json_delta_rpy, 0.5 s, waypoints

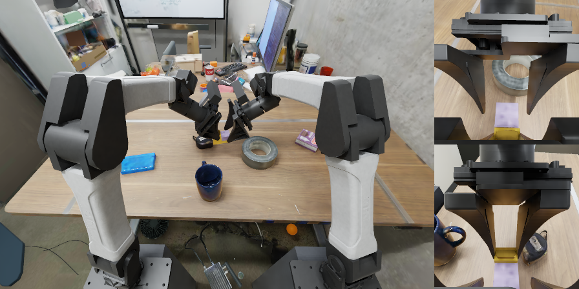R 404 -3 109, -13 85 -52, 99 15 -1, 63. L 396 44 112, 11 -77 -63, -99 -16 2, 29. Camera -61 26 545, 69 2 -73, 2 -100 -1

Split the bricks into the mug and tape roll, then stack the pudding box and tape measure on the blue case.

{"right": {"position": {"x": -0.8, "y": -1.5, "z": -0.7}, "rotation": {"roll": -0.5, "pitch": -0.2, "yaw": -0.5}}, "left": {"position": {"x": 0.1, "y": 0.0, "z": 0.0}, "grip": 0.00}}
